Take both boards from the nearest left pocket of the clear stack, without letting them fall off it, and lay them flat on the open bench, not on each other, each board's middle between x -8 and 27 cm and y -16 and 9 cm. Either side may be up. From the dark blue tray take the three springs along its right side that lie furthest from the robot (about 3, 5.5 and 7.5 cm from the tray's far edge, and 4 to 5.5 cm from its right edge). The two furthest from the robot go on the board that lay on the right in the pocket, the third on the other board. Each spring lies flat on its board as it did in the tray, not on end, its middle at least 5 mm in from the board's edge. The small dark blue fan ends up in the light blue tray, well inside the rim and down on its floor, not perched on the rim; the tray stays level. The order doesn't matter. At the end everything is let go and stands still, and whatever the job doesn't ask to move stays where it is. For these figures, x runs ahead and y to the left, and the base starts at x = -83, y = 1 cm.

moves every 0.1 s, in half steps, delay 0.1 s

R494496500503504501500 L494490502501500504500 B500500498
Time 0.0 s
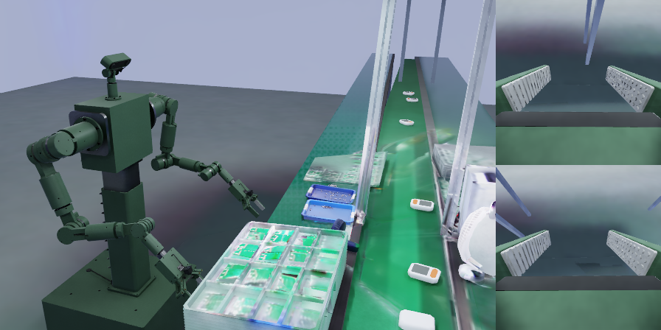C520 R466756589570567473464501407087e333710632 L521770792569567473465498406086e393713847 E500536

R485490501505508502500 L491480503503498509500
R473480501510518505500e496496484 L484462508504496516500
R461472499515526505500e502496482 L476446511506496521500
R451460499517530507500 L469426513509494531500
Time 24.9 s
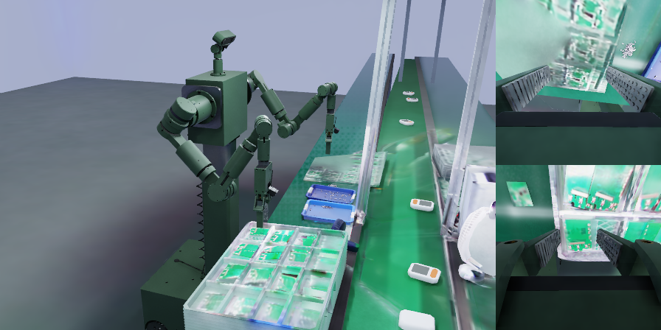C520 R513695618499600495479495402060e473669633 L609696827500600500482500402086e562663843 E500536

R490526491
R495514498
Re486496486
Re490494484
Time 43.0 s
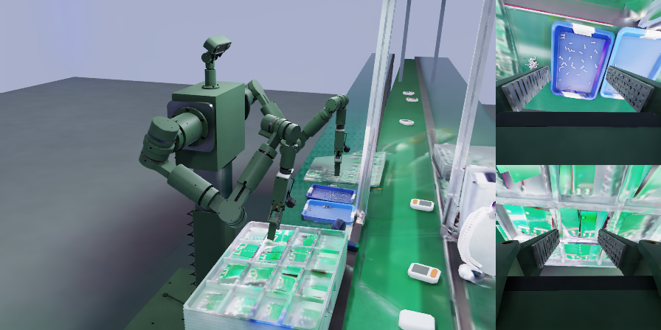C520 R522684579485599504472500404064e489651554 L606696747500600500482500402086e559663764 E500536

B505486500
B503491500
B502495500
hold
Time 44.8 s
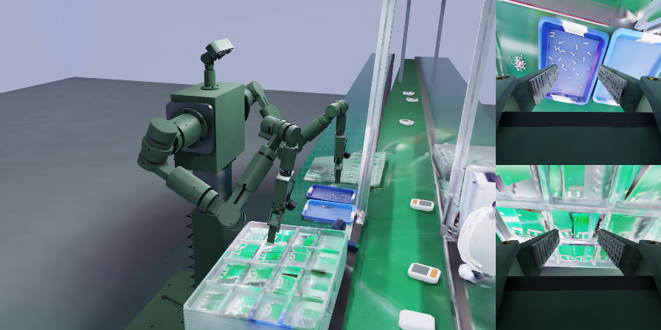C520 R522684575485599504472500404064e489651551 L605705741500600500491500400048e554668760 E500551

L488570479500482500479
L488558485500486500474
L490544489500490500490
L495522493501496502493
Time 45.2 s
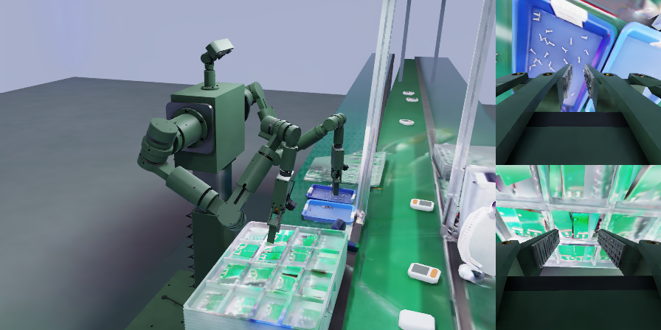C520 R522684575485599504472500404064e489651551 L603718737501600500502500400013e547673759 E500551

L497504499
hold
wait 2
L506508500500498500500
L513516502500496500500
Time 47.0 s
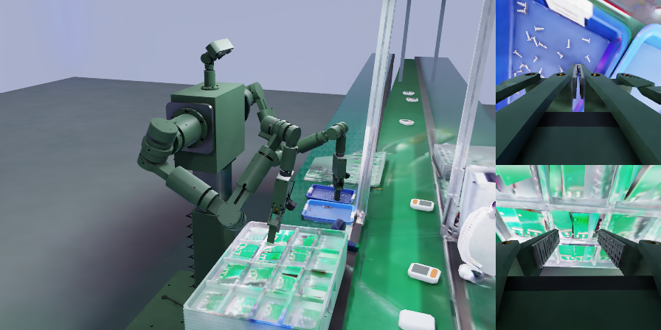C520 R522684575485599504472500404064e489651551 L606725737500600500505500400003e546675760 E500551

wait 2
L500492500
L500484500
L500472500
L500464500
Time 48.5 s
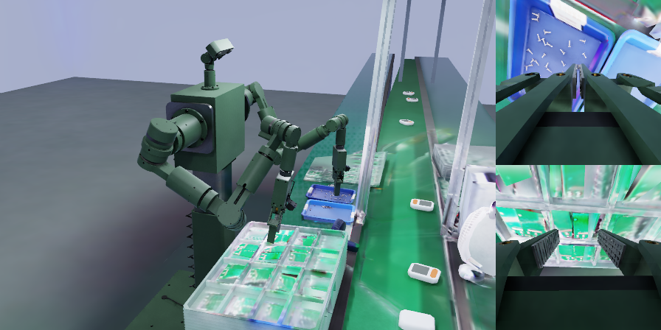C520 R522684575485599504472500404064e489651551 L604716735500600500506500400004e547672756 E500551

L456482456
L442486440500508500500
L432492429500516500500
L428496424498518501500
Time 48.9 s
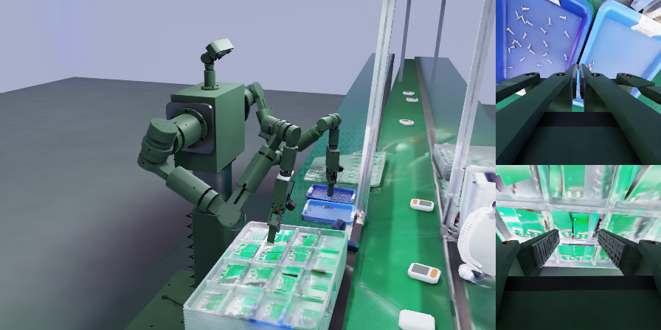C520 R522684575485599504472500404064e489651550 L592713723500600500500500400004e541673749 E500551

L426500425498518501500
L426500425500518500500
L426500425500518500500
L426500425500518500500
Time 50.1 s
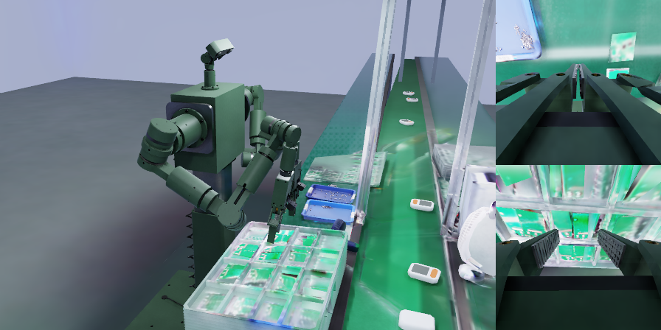C520 R522684575485599504472500404064e489651550 L544713674501600500459500409004e520671728 E500551

L430500430500518500500
L444504444500514500500
L454508455500514500500e505484485
L468520469500508500500e514494497
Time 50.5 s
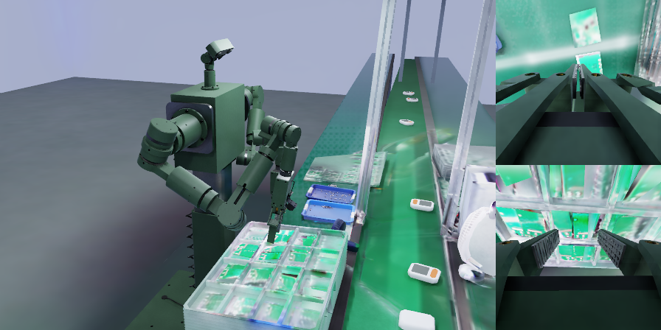C520 R522684575485599504472500404064e489651550 L530715660500600499448500415004e516668722 E500551

L482530481
L493538492
L498544501
L499534503
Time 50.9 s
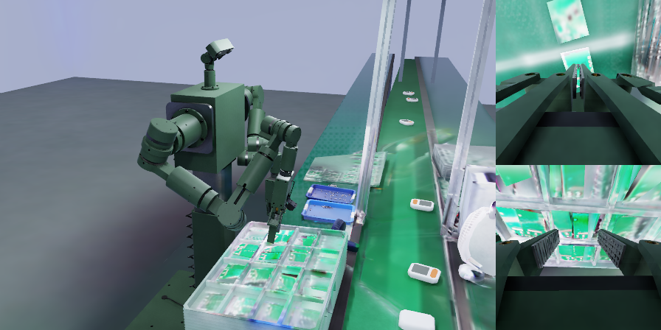C520 R522684575485599504472500404064e489651550 L529722658500600499448500415004e517668723 E500551

L499524503
L501512502500502500510
L501502502500502500510
L500500500500500500508
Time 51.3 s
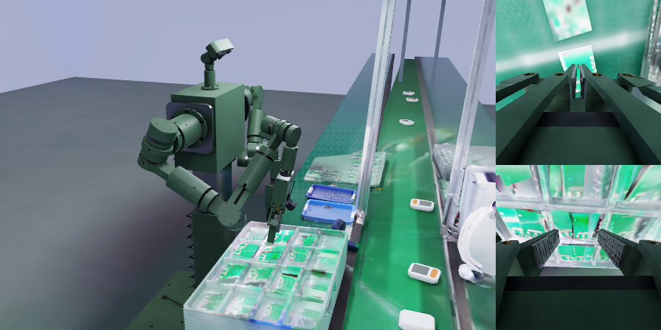C520 R522684575485599504472500404064e489651550 L529725658500600500447500415010e517670725 E500551

hold
hold
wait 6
L500486500
L500472500
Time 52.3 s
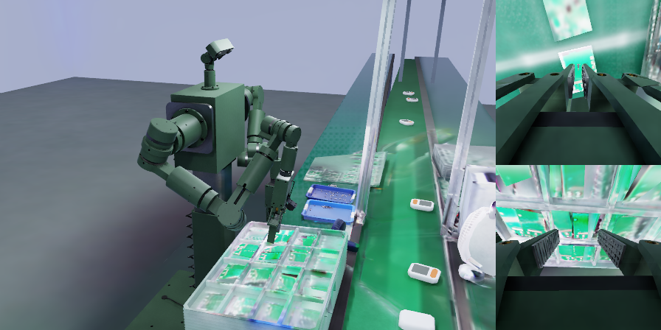C520 R522684575485599504472500404064e489651550 L529724658500600500447500415012e517669724 E500551

L503456501
L505444502
L520454514500492500500
L517480513500492500500
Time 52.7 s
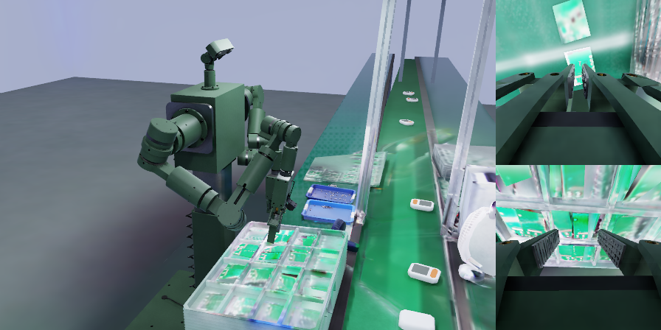C520 R522684575485599504472500404064e489651550 L531714660500600500450500414012e517667722 E500551

L503496503
hold
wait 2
L506500504
L510500509500496500500
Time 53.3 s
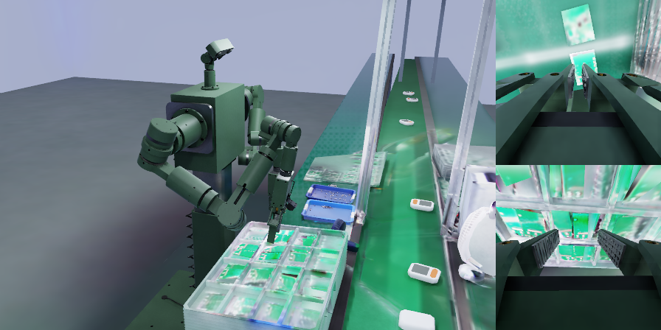C520 R522684575485599504472500404064e489651550 L531714661500600500451500413012e518667722 E500551

L522498520500490500500
L531498527500488500500
L545500541500482500500
L555500552500476500500e533516533
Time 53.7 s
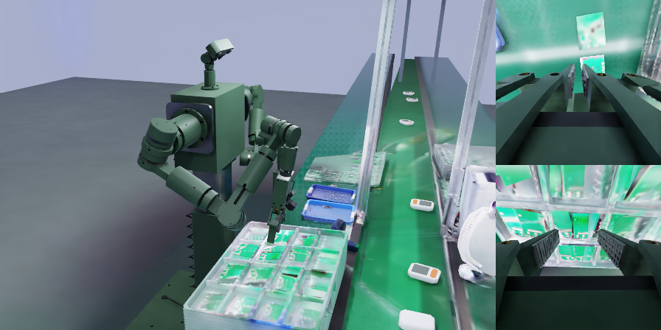C520 R522684575485599504472500404064e489651550 L540714669500600500462500408012e521670727 E500551

L567498561500472500500e539516537
L575498566500470500500
L576498568500468500500
L576498568500468500500
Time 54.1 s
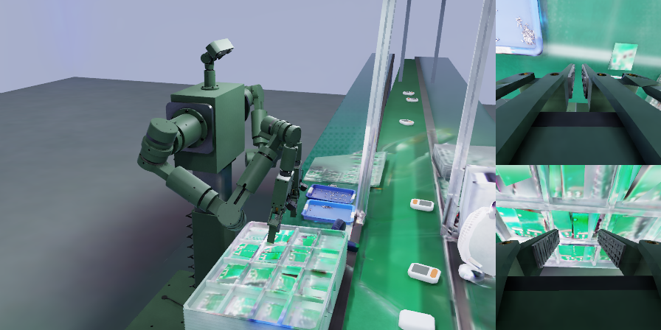C520 R522684575485599504472500404064e489651550 L553714681500600500481500402012e527672733 E500551

L575498566500468500500
L576498568500468500500
L576498570499468498500e540502539
L576498568499468498500e539500537
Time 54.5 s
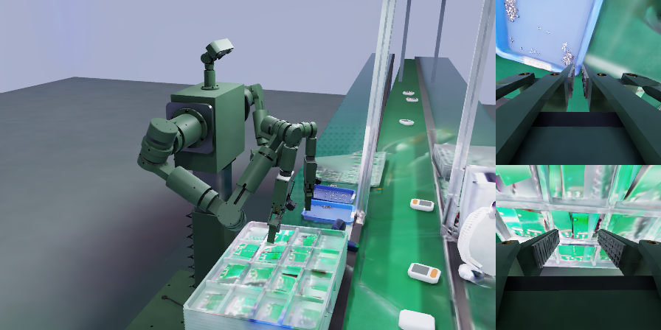C520 R522684575485599504472500404064e489651550 L572714698500600500509500400012e534674741 E500551

L576498568500468500500
L576496568500468500500
L577496570500468500500
L576498568500470500500
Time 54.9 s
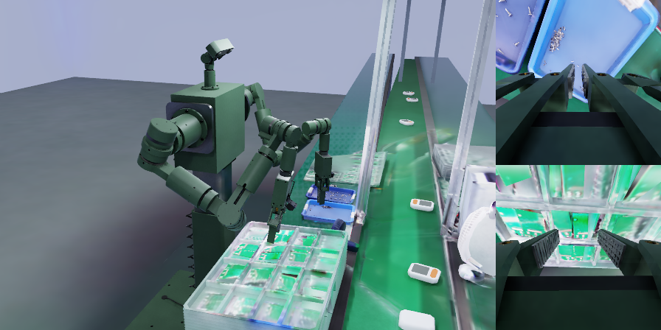C520 R522684575485599504472500404064e489651550 L586713711500600499530500405012e541673747 E500551

L575498566500470500500
L576496568500468500500
L567498561500470500500
L557500552502472499500
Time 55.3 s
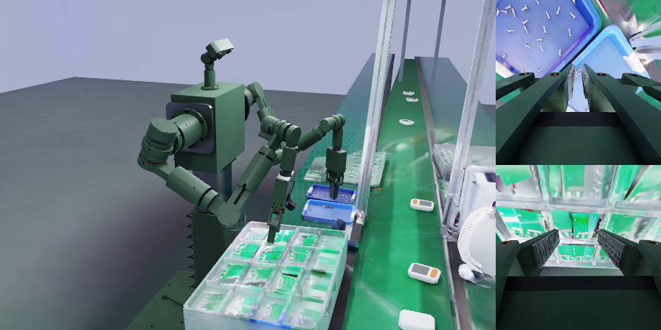C520 R522684575485599504472500404064e489651550 L604713727500600500554500416012e549670753 E500551

L541506538502482499500
L529512528500490500500
L514520516
L504526505
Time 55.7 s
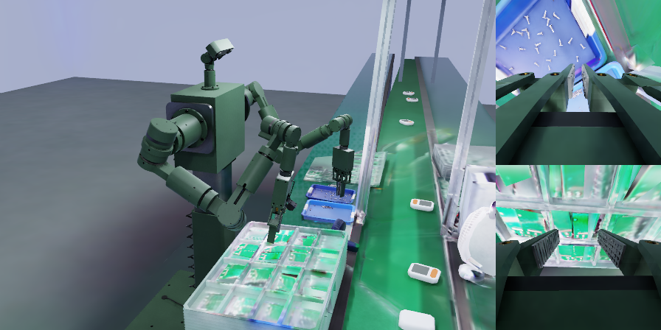C520 R522684575485599504472500404064e489651550 L609716731500600500560500420012e551669756 E500551

L500516500
hold
hold
hold
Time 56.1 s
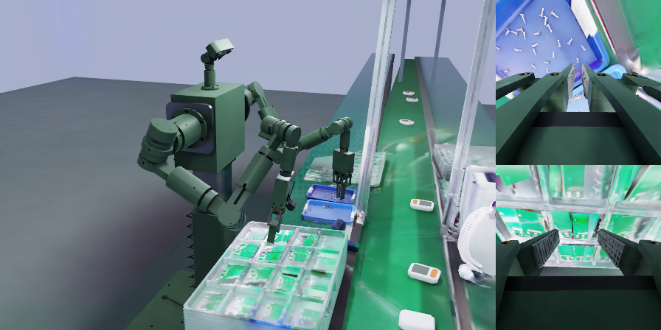C520 R522684575485599504472500404064e489651550 L609718732500600500560500420012e551670757 E500551

L504504505
L507510508
L512516509500502500500
L515520512
L510518511
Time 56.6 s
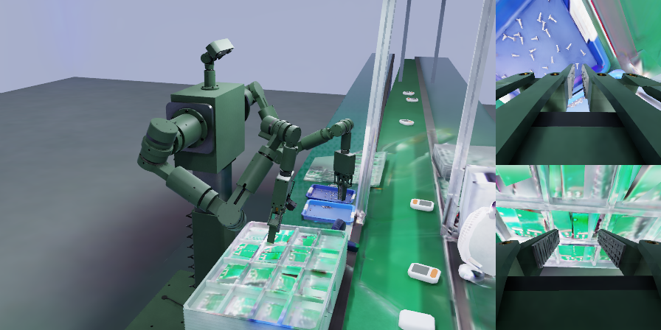C520 R522684575485599504472500404064e489651550 L612722734500600500559500419012e551670758 E500551

L505516507
L501516504
L501516502
L500508500
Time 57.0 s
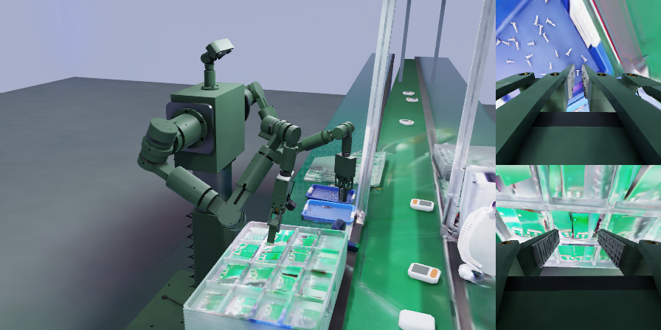C520 R522684575485599504472500404064e489651550 L612725734500600500559500419012e551671760 E500551

hold
hold
hold
L500500500500502500494
L500500500500502500494
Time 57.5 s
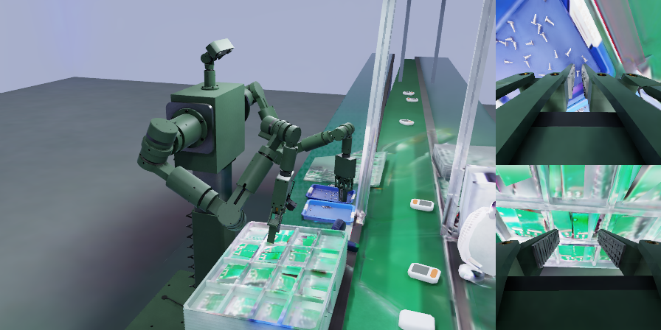C520 R522684575485599504472500404064e489651550 L612725734500600500558500419010e550671760 E500551

hold
hold
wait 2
L500490500
L500482500
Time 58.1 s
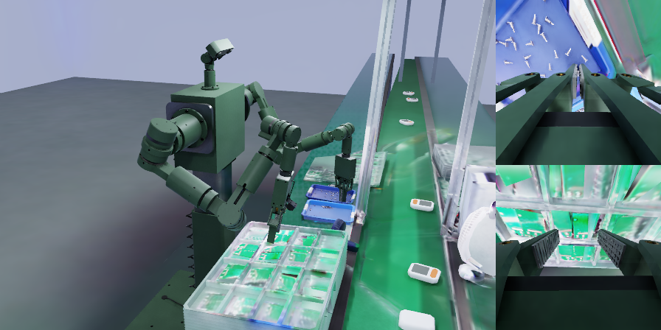C520 R522684575485599504472500404064e489651550 L612725734500600500558500419003e551671760 E500551

L500472500
L500466500
L502470499
L501472497
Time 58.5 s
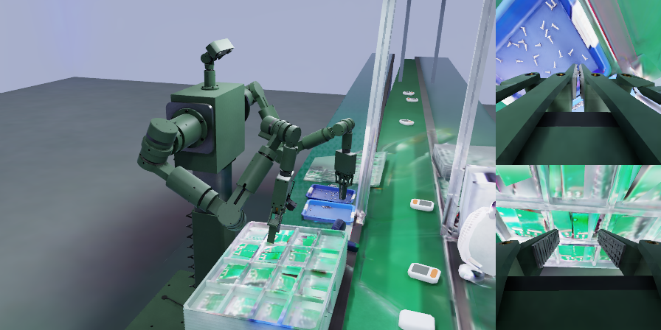C520 R522684575485599504472500404064e489651550 L612719735500600500558500419003e552669759 E500551

L501484497
L502496499
hold
hold
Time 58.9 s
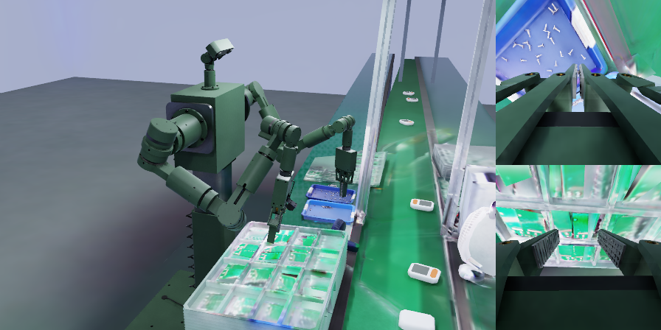C520 R522684575485599504472500404064e489651550 L612717734500600500558500419004e553668757 E500551

L492494490
L486488479
L474484463
L465480451
L456486437500518500500
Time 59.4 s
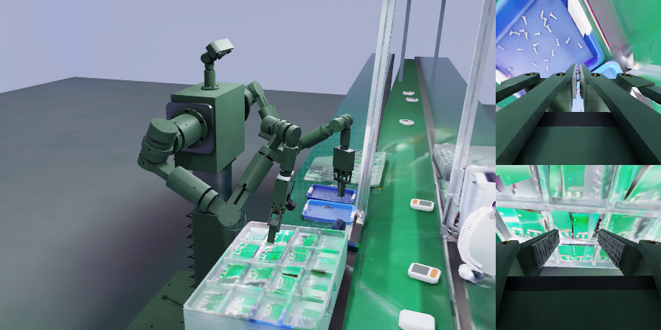C520 R522684575485599504472500404064e489651550 L607714727500600500558500419004e551668753 E500551

L451492429500536500500
L444496422500544500500
L443498419500548500500
L440500417500548500500
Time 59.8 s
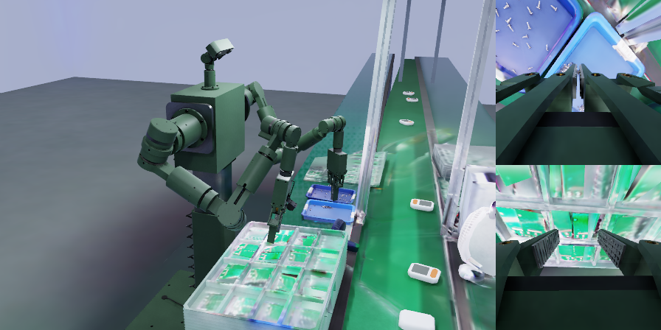C520 R522684575485599504472500404064e489651550 L595713710500600500530500404004e547669747 E500551

L440500417500548500500
L441500419500548500500
L440498417500548500500
L442498417501548502500
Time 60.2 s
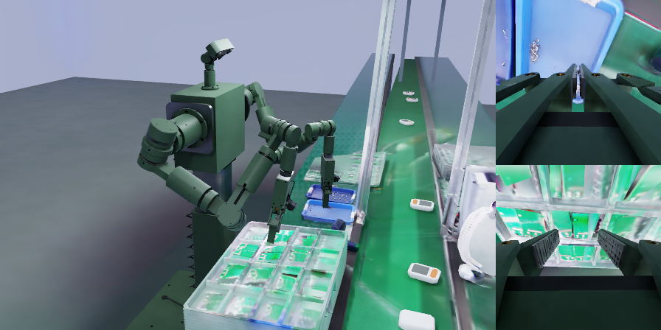C520 R522684575485599504472500404064e489651550 L582713692500600500493500400004e544667740 E500551

L442498417500548500500
L440498417500548500500
L441500419500548500500
L442498417500548500500
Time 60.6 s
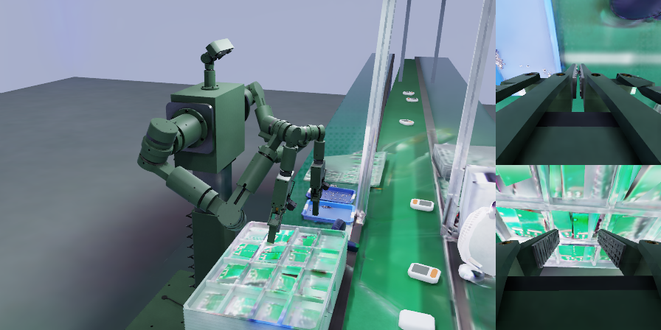C520 R522684575485599504472500404064e489651550 L567713672500600500453500412004e541662730 E500551

L440498417500548500500
L444498420500546500500
L448498427500544500500
L457502439500540500500e502462471
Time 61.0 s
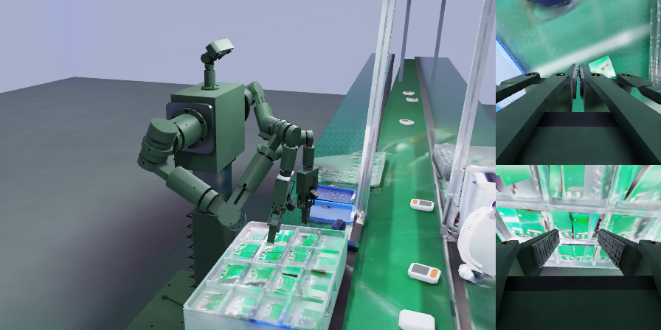C520 R522684575485599504472500404064e489651550 L557713657500600500428500431004e539656723 E500551

L466506453500536500500e505468479
L480520469500520500500
L487530481
L493538492
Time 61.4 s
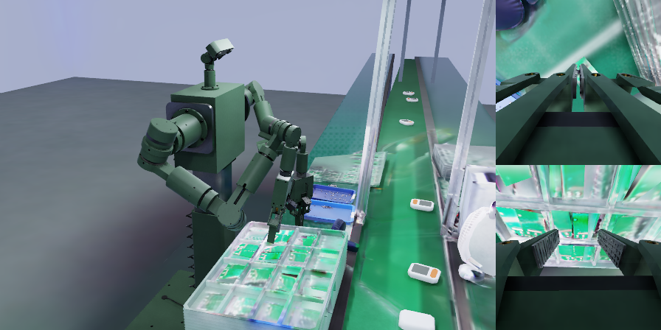C520 R522684575485599504472500404064e489651550 L551717649500600500418500443004e539652719 E500551

L497542499
L501534502
L501524502
L500512500500500500510
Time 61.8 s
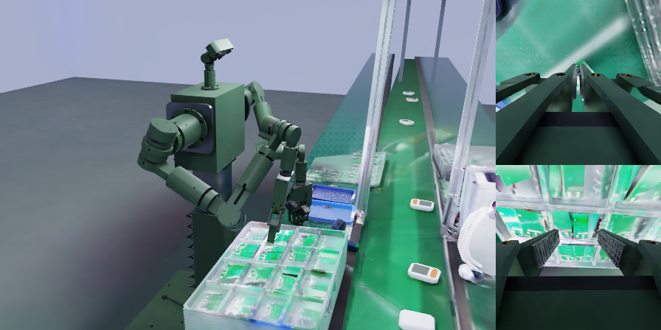C520 R522684575485599504472500404064e489651550 L551725648500600500418500443004e538654720 E500551

L498502501500500500510
L500500500500500500509
hold
hold
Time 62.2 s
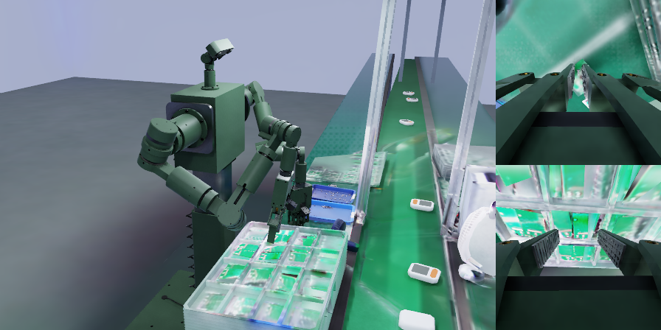C520 R522684575485599504472500404064e489651550 L551725649500600500418500443012e538654720 E500551

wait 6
L500484500
L498470501
L501456502
L503444503
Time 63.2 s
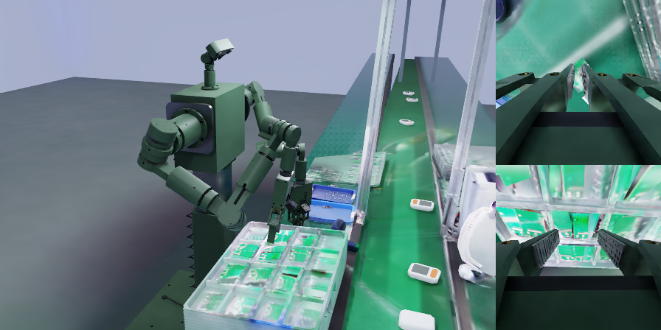C520 R522684575485599504472500404064e489651550 L551718649499600500418500443012e539653720 E500551

L515456518499494498500
L524472532499490498500
L536488551500486500500
L547498564500484500500
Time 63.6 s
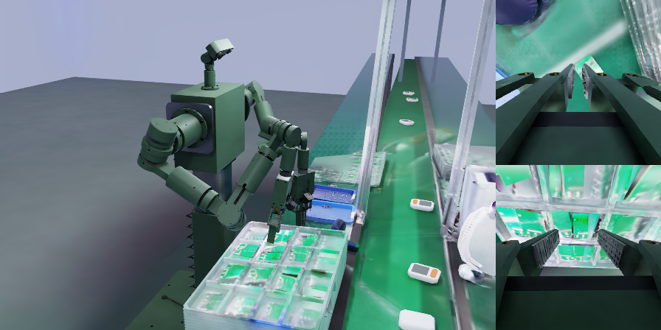C520 R522684575485599504472500404064e489651550 L558712658500600500423500437012e542656725 E500551

L555502576500480500500
L560502583500478500500
L560500584500480500500
L561500586500478500500
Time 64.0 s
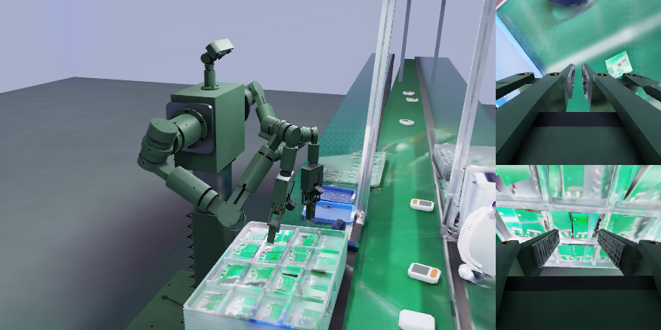C520 R522684575485599504472500404064e489651550 L569712673500600500432500427012e547661734 E500551

L561500584500478500500
L561500584500478500500
L561502584500478500505
L561502584500480500505
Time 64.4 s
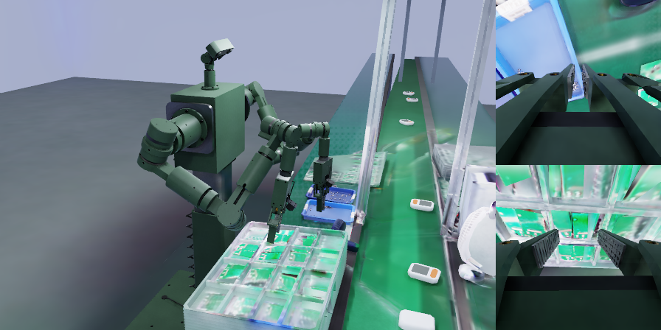C520 R522684575485599504472500404064e489651550 L584713694500600500447500415014e552666748 E500551

L561500584500480500500
L561500584500478500500
L561498586500478500500
L559500585502480499500
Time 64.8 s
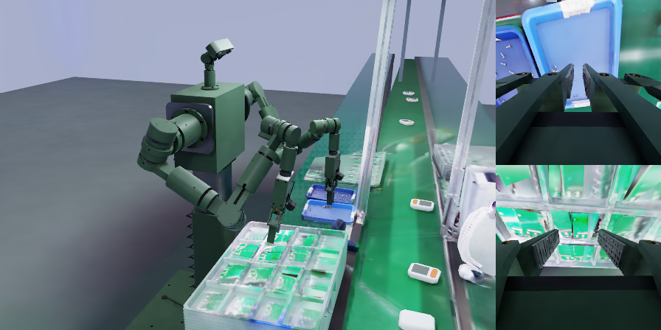C520 R522684575485599504472500404064e489651550 L595713710500600500459500409015e556667758 E500551

L561500584500480500500
L561498586500480500500
L556500578500480500500
L547502566500480500500
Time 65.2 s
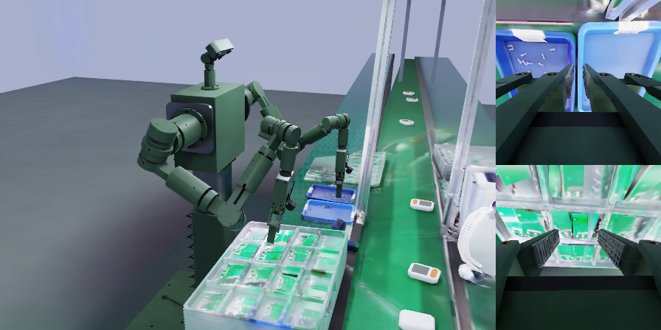C520 R522684575485599504472500404064e489651550 L608713728500600500474500404015e559666767 E500551

L533508550500488500500
L526512535500494500500
L513522519
L503528508
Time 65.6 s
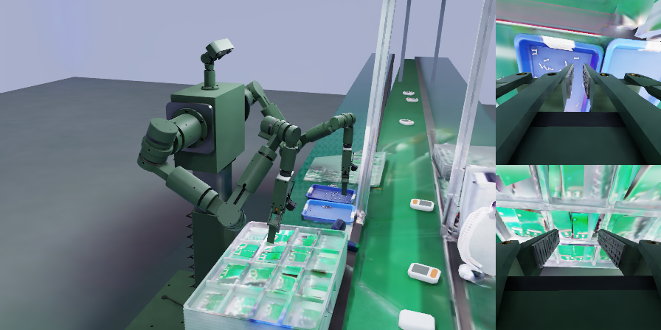C520 R522684575485599504472500404064e489651550 L614716736500600499480499402015e560665772 E500551

L499516503
L498504501
hold
hold
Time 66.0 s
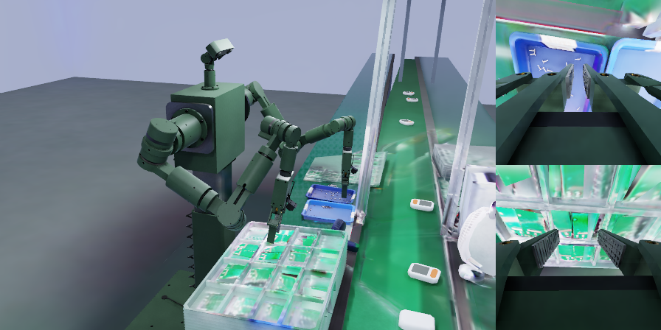C520 R522684575485599504472500404064e489651550 L614718736500600500480500402016e560666773 E500551

L504506499500500500505
L508512499500500500505
L513516500503500501505
L515520499
L510518498
